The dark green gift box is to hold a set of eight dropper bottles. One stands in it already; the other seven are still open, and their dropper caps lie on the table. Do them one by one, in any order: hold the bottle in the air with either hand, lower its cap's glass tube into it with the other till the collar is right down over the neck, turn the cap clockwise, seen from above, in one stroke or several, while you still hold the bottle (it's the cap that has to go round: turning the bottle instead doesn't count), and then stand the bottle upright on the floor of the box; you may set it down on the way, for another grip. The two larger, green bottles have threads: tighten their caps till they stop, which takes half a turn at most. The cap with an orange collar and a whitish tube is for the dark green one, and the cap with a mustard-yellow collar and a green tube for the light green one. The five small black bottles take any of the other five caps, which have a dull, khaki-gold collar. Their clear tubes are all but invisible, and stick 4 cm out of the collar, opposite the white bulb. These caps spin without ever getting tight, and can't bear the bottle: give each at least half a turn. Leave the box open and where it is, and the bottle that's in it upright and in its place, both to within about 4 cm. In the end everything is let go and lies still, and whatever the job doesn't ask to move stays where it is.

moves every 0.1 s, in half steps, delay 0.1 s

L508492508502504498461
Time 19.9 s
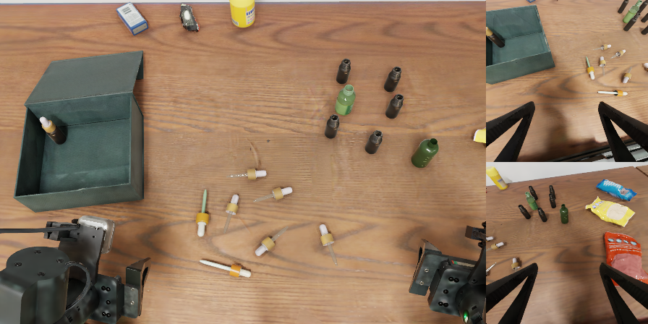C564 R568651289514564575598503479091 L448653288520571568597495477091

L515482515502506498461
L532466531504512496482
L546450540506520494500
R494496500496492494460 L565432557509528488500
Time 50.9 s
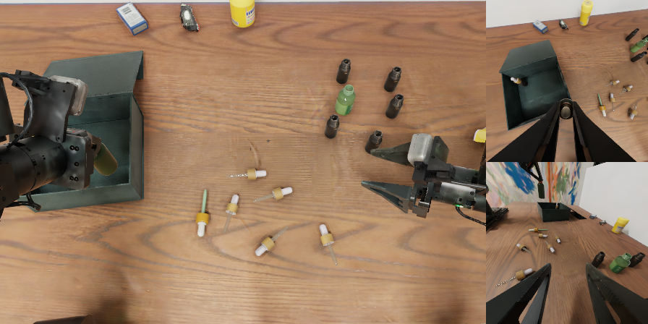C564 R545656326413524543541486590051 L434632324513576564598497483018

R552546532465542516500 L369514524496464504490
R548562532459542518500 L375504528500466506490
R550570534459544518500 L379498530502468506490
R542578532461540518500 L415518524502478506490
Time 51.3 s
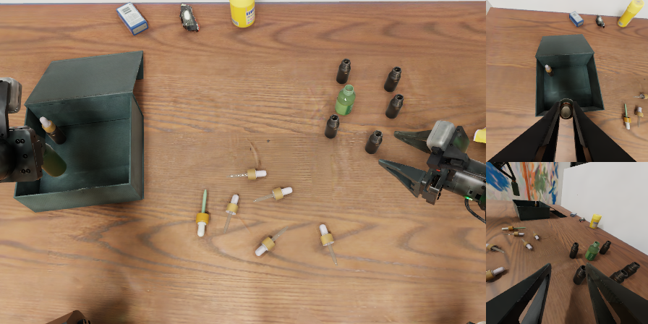C564 R553659335422521558556485581051 L413635326498577564600498507018

R533584528463538516500 L445538519500488506490
R517580515467528514500 L476546509496496502490
R506568504471520511500 L490560496490498498490
R502550496476514507500 L498550494490500498490
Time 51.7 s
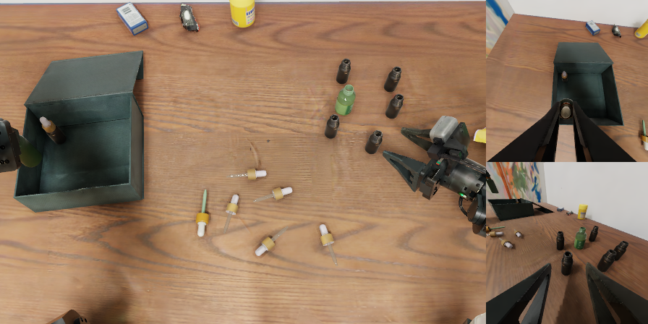C564 R557667340428522566567495574051 L406637329493574567599499512018

R498538494482510505500 L498538496492500500490
R498528492488506503500 L496530496494500500490
R498528490488506501500 L496528496494500500490
R498528490488506501500 L498528496492500500490
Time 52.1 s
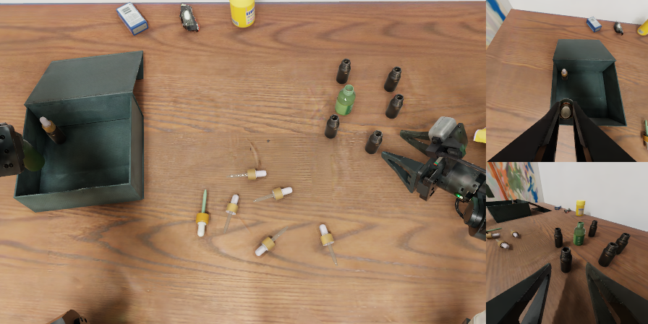C564 R557668340429523567568499573051 L406638329493575566599499512018

R498526490490506500500 L498526498492500500490
R498524490490504500500 L498524498494500500490
R500516494494502500500 L498516498
R500506498 L498508498
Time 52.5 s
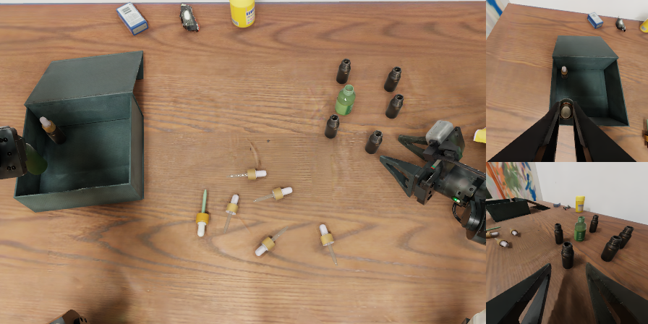C564 R557671339430526567570502572051 L406641328493576565599498512018

R500504498 L496502498
hold
hold
hold
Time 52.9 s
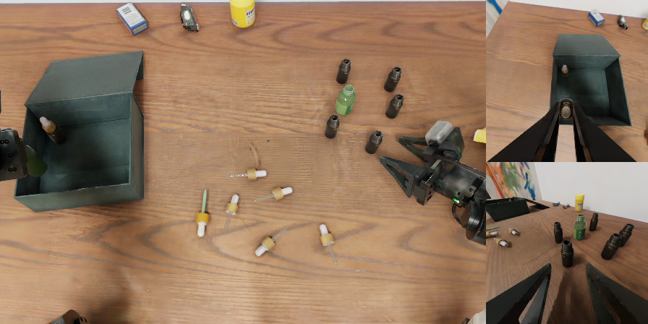C564 R557671339431526567570503571051 L406642328493576564599499512018

hold
hold
L502512504502502500490
L502524506
L506538504502502500490
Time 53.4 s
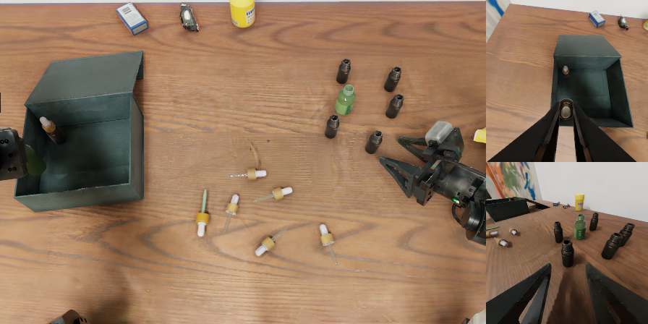C564 R557671339431526567570503571051 L405643329492575565599500512018

L508544502
L508552500
L508562500
L508564498
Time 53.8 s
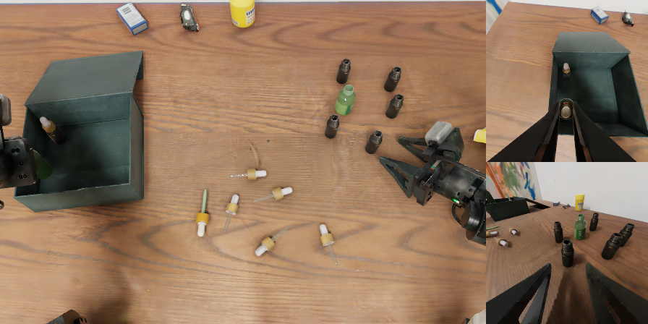C564 R557671339431526567570502572051 L405651330491574567599501512018

L510562496
L508548498
L508538498
L508528500
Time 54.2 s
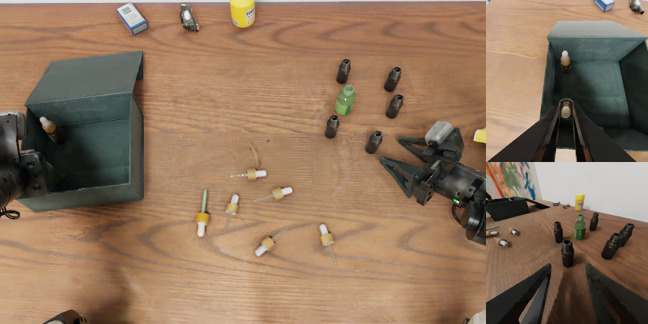C564 R557671339431526567570502572051 L405660329491575566599501512018

L506524500
L506516500
L508508500
L508506498
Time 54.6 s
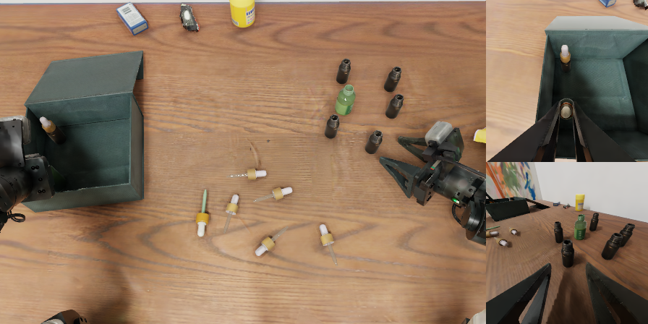C564 R557671339430526567570502572051 L405662329491575566599501512018

L508506498
L508504498500502498519
L508502498500502498519
L506490500500502498513
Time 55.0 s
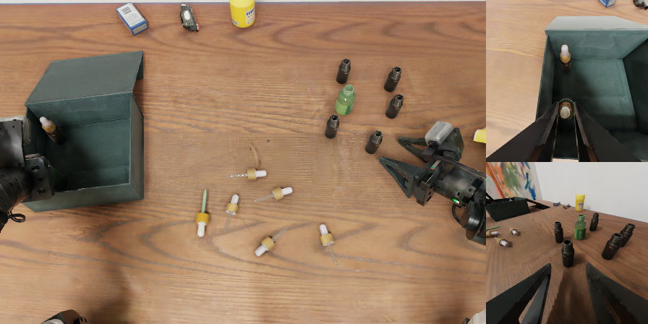C564 R557671339430526567570502572051 L405663329491575566599501512036

L504474504
L504444506
L499408514506502502500
L518382543508502496513
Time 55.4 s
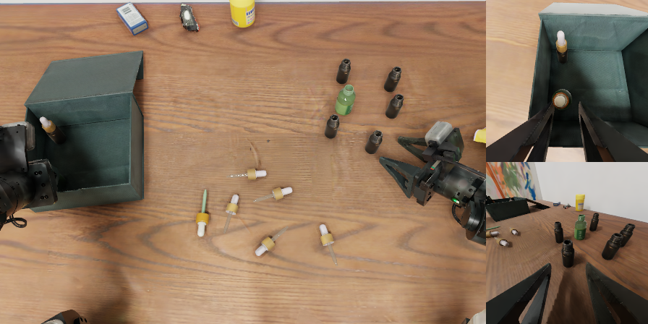C564 R557671339430526567570502572051 L407661326494579561599498512036

L543380562505504488513
L576398572497502476506
L592414576491500470500
L605432569482496467500
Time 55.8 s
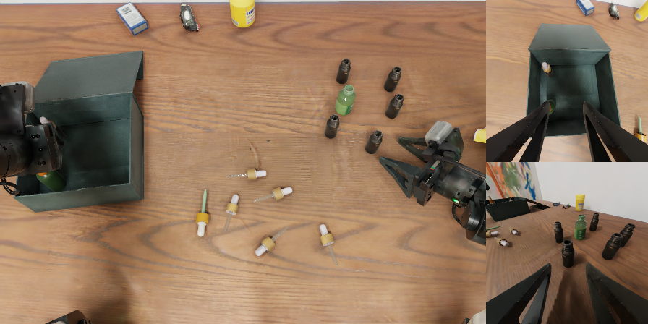C564 R557671339430526567570502572051 L417647334504581559599491506048

L613438561478492467500
L618440548477490471500
L622444540475488475500
L625454528473488479500
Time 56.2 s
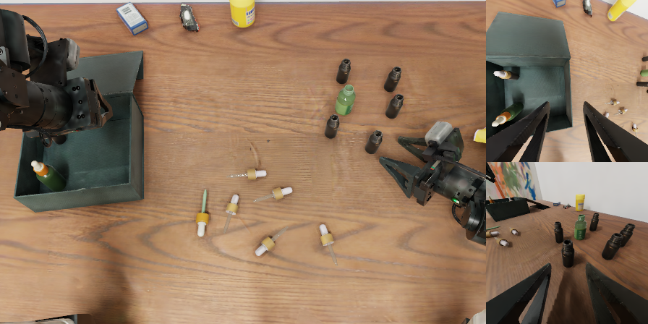C564 R557671339430526567570502572051 L441639342521588542597474506048

L627462520473486481500
L629476508471486485500
L630484500469486489500
L628496488470484493500
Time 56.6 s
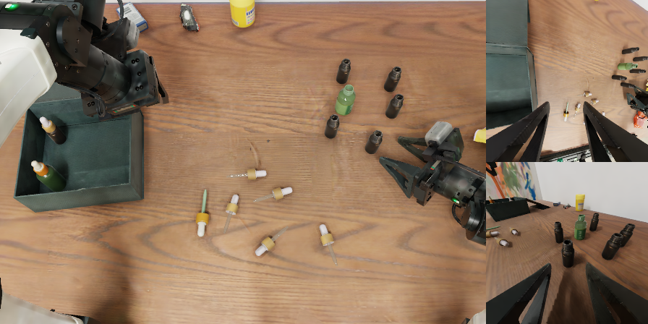C564 R557671339430526567570502572051 L464637342528593525594469510048

L627504482470484495500
L621514472472484499500
L619522466472484503500
L614532456472484507500
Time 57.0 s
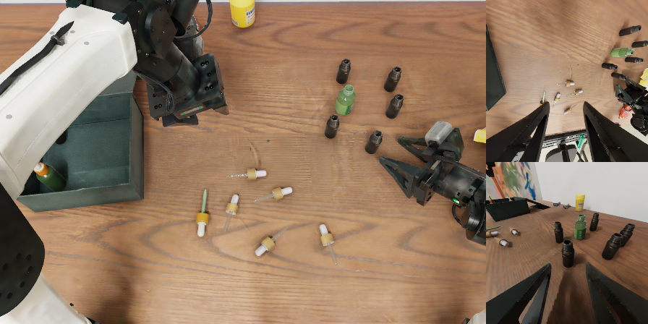C564 R557671339430526567570502572051 L486642337528596509594471516048

L610536453474484509500
L603542445477484513500
L597546439479484515500
L591548432481486517500
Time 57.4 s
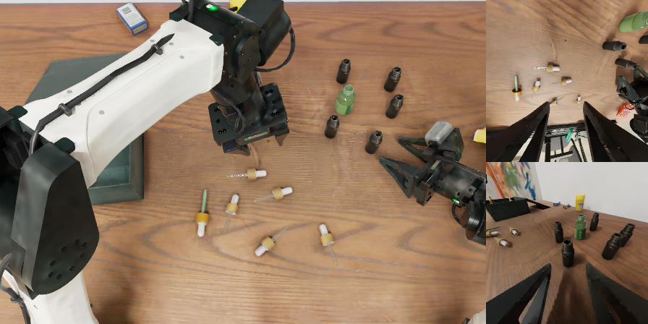C564 R557671339430526567570502572051 L505651326522597495596480521048

L587550428483486519500
L580550422485486521500
L574550420487486521500
L559546429491486520500
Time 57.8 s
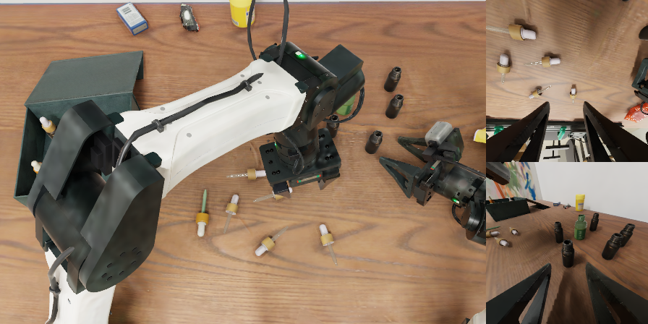C564 R557671339430526567570502572051 L520661311512598485597492523048

L547542442495486518500
L527534469499486512500
L516530491502488506500
L506516506502490504500
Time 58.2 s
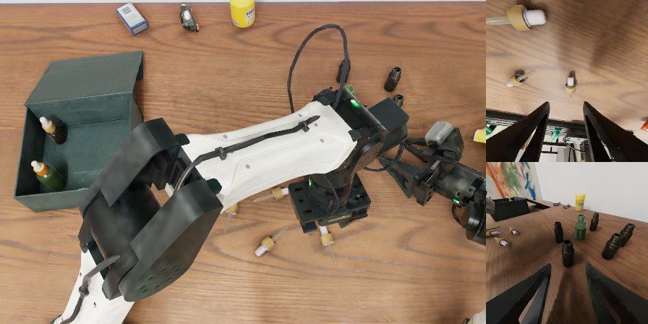C564 R557671339430526567570502572051 L525668302505598482597499526048

L496512502500494506500
L494512500500496506500
L494508500500496506500
L494508500500496506500
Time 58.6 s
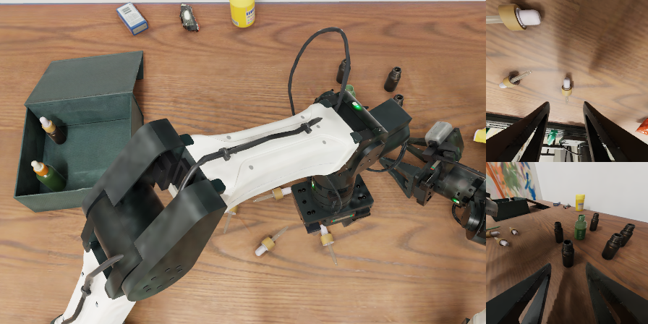C564 R557671339430526567570502572051 L526669303506598483596499528048

L494508500500496506500
L496506500
L498504500
hold
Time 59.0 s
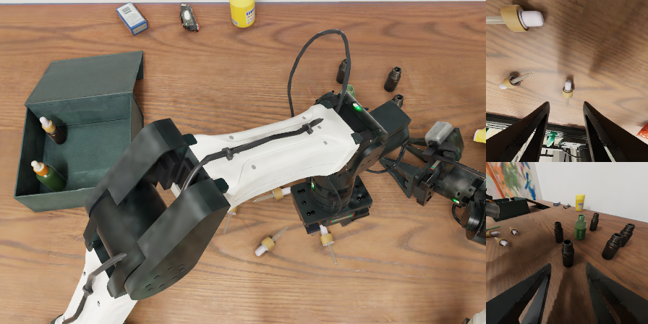C564 R557671339430526567570502572051 L526670303504598483596501529048

hold
hold
hold
hold
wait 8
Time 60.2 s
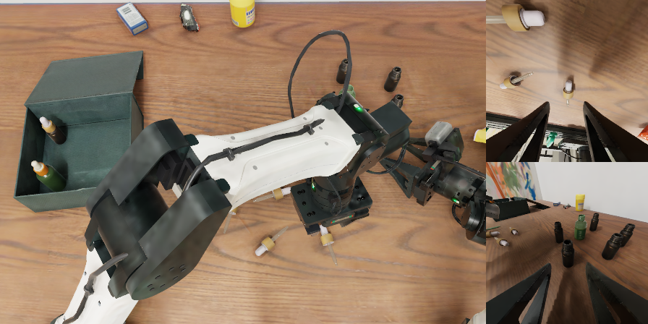C564 R557671339430526567570502572051 L526670303504598483596501529048

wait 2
R492508506 L500508498
R485518513 L502518496
R473526523 L502532494500502500500
R468530534 L502544490
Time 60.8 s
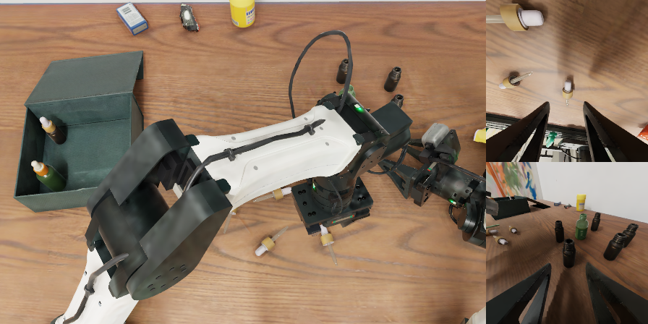C564 R555674339429525566568501573051 L527671303505599484596500529048

R470522541 L493552484
R476514543496506500500 L489554483
R490504535498508500500 L487546485496502504500
R499500526498508500500 L489540486
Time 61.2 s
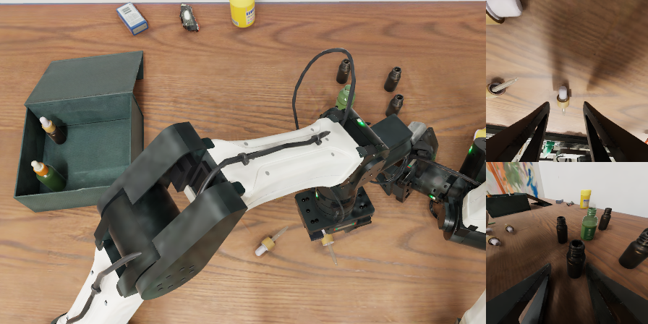C564 R549677343429526565568501574051 L528677302505599484596500528048

R505500518498508500500 L489528488
R503500516 L490520490
R503500516 L488516491
R503500514 L490514492
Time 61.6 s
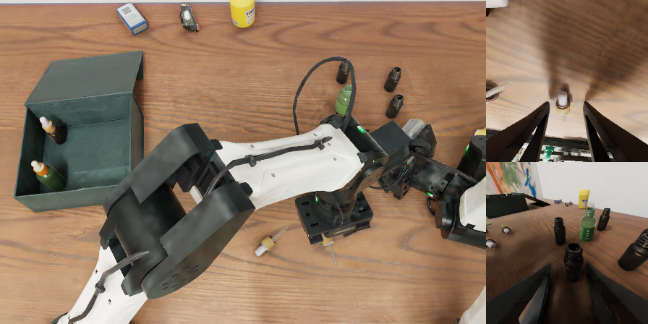C564 R550677344430526566569502573051 L528679302505599484596500527048

R503500512 L490514492
R502500508 L490514492
R500500504 L490512492
L494506496
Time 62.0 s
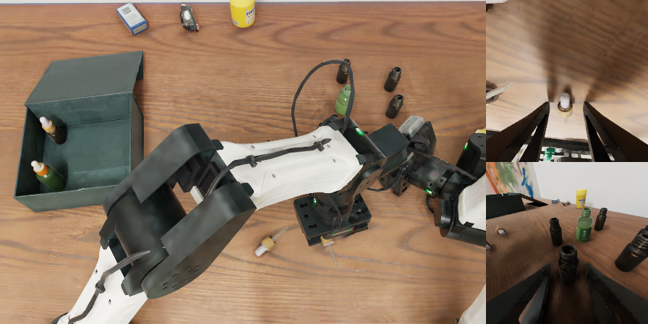C564 R550677346431526567570502571051 L527680301504598483596501527048

hold
hold
hold
R498500500500498500460 L500500500500500498461
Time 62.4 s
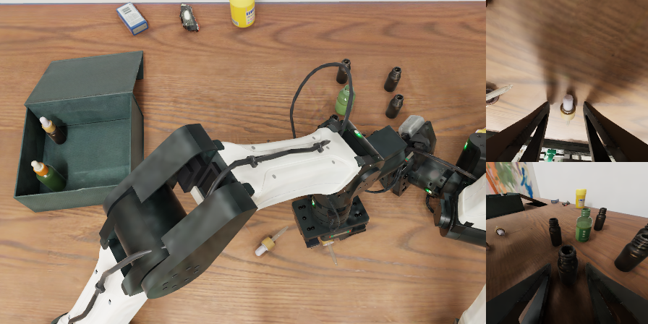C564 R550677346431527567570502571051 L526680301503598483596501527048

R498500500500498500460 L500500500500500498461
R500500498500498500480 L498500498500500500482
R500500498500498500489 L496498498500500502491
R500498498500498500489 L496498498500500502491
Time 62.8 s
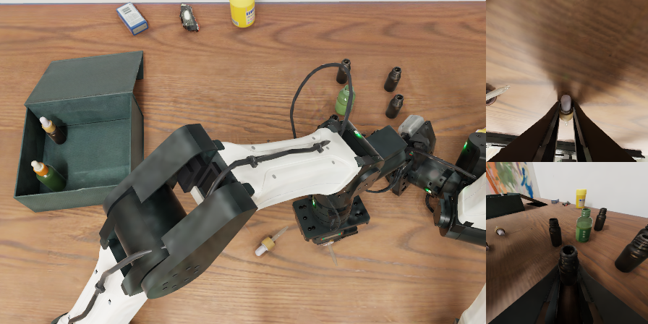C564 R550677346431526567570502571022 L527681301504598483596500527019

R500498498500500500489 L498498498500500500491
R502492498 L498488500
R502484496 L494476502
R504476496 L492450504
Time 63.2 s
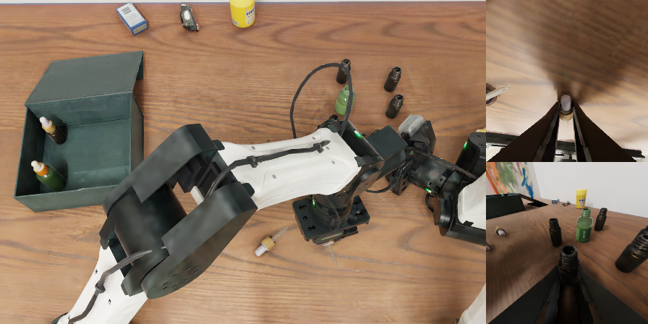C564 R550677346431527567570503571022 L526681301504598483596501527019

R506468494 L490426510
R508452494 L497400520501510486490
R508438492508498498490 L505382528501520472490
R497428486512492497490 L506386534498540452490
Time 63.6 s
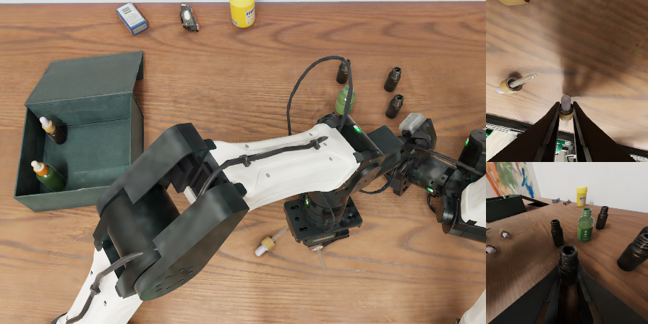C564 R549674345430529565570507571022 L521673299499598478597507524019

R489428477512486497490 L503398528491558440490
R466442464512474497490 L499416518491576428490
R448452454514466497490 L494430506490588422490
R433462447516458497490 L496434502498590412490
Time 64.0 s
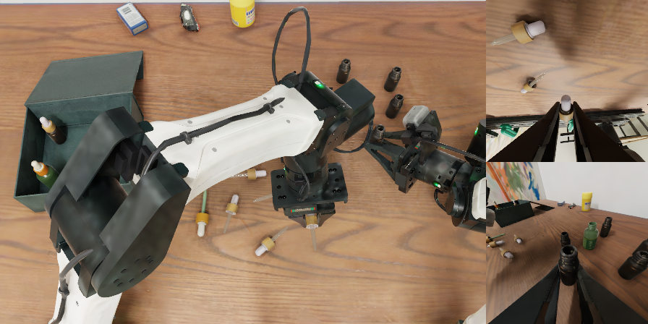C564 R546668341425530559564509576022 L518663303518593469598481497019

R421466442516452499490 L500430504505590404490
R421466444520450499490 L502420508519586397490
R423462448524450501490 L505414512527582393490
R426458456528452501490 L503410514537576390490
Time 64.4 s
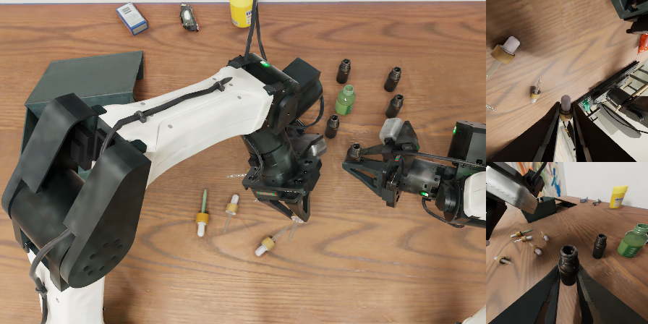C564 R533668330413531538544515589022 L515658304540581458574444462019

R426456460530452503490 L501408516545570388490
R426456462530452503490 L497406516555562387490
R428458461530452505490 L497402518563558387490
R430458463532454506490 L493398518571550390490
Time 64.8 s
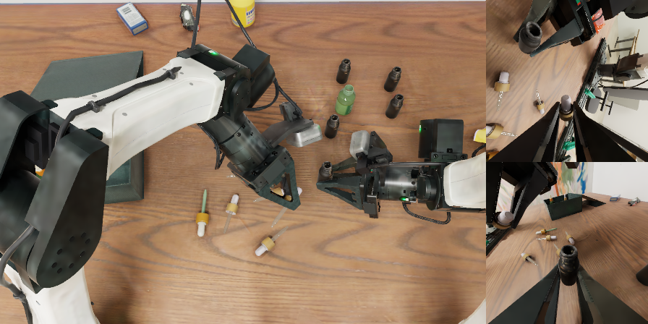C564 R521667321406530515521516597022 L511650307563564456526429435019

R432458465532456506490 L489396521577544390490
R438462469528460509490 L483396521583536394490
R443466475526464509490 L479394523589530394490
R453470480525470511490 L479400521589522402490
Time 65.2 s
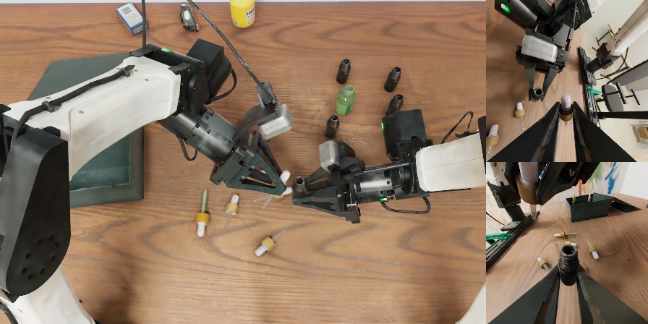C564 R511664315404529496499511599022 L507640310581544462484453413019

R459476480518474509490 L479404519588516408490
R469482485514480509490 L490428506574514424490
R476486491512484509490 L500448498561514437490
R482486495510488510490 L509470488542512456490
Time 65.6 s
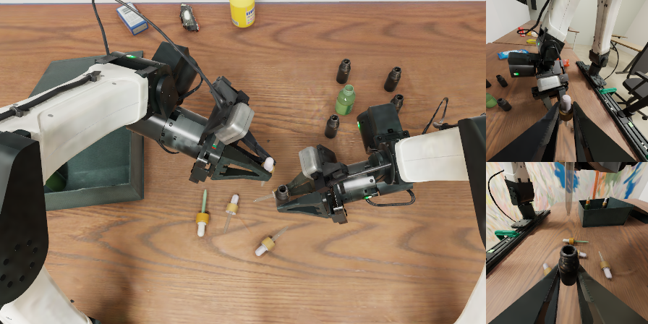C564 R505663311405529486487506599022 L504634311591526467468493406019

R484486495508490510490 L515484487529510469490
R488486499508492510490 L515490487515508479490
R492486500506496508490 L515490485507508484490
R494486502506496508490 L512486491505506486490
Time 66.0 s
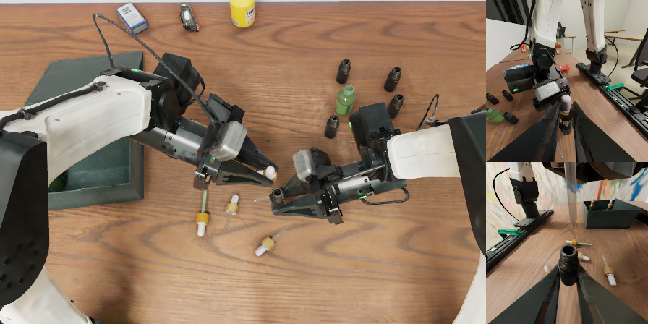C564 R504663310406529483484505599022 L505636309591522465463505407019

R494486500504498508490 L508484500503502488490
R494486502506498508490 L508482502503502488490
R494488500504498508490 L506482502500502490490
R496490500502498506490 L506480502500502490490
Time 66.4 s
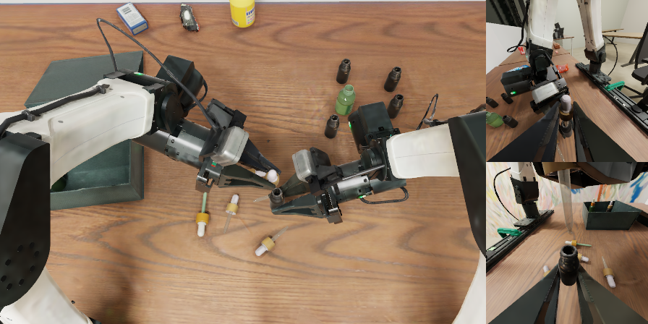C564 R503662310405528483483504599022 L505636309591522465463508407019

R498492500 L508480502502502490490
R498494500 L508482504502500490490
R500496502 L504484504502500494490
L502488502
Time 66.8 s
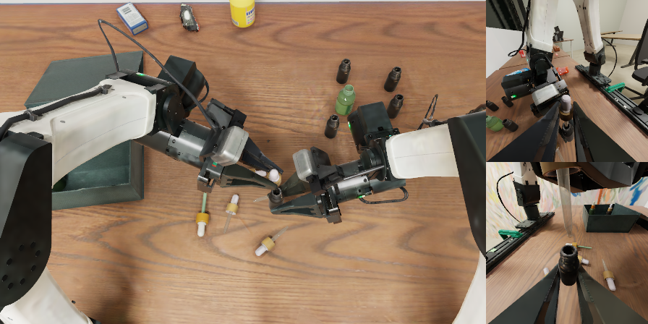C564 R503662310405526482483503598022 L506635309592518465463509408019

L500492502
L500494504
L500494504
L500494504
